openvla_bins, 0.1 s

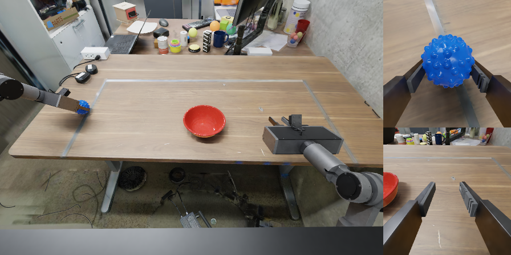R 281 -25 596, 1 -42 91, 100 0 -1, 35. L -469 -84 776, 20 13 97, 94 25 -23, 50. Base. Head 0 50. Camera 575, 0 -64 -77

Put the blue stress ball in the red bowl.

128 128 128 128 128 128 96 134 121 118 129 128 127 19 128 128 128 128 128
